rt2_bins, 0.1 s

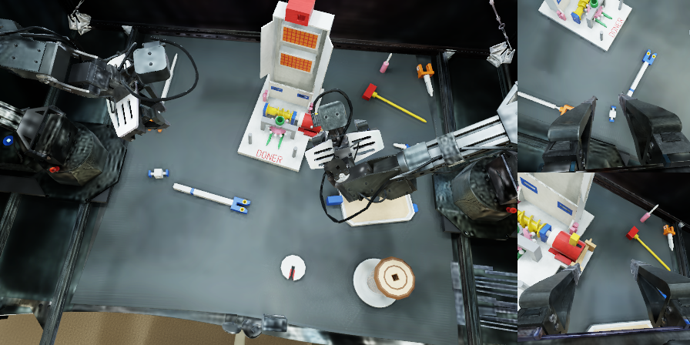R 101 -133 99, 84 -3 -54, 21 -90 39, 66. L 32 229 209, 18 -50 -85, -94 -35 0, 27. Camera -305 21 802, 38 2 -93, 9 -100 1

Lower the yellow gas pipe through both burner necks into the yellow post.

0 126 122 124 138 134 119 0 128 128 128 128 128 128 148
